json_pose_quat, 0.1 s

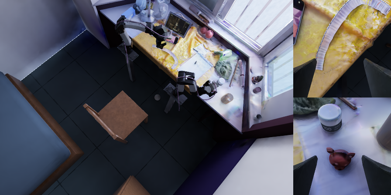R 256 -541 71, 90 -31 -30, -33 -94 -1, 83. L 215 71 182, 39 -47 -79, -77 -64 0, 86. Camera -580 -503 1650, 21 20 -96, 70 -71 0
{"right": {"position": [0.256, -0.541, 0.071], "rotation": [0.094, 0.794, -0.140, 0.585], "gripper": 0.083}, "left": {"position": [0.215, 0.071, 0.182], "rotation": [0.139, 0.856, -0.403, 0.292], "gripper": 0.086}}

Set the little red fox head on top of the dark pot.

{"right": {"position": [0.255, -0.535, 0.070], "rotation": [0.085, 0.788, -0.125, 0.596], "gripper": 0.084}, "left": {"position": [0.221, 0.073, 0.220], "rotation": [0.155, 0.845, -0.389, 0.331], "gripper": 0.087}}
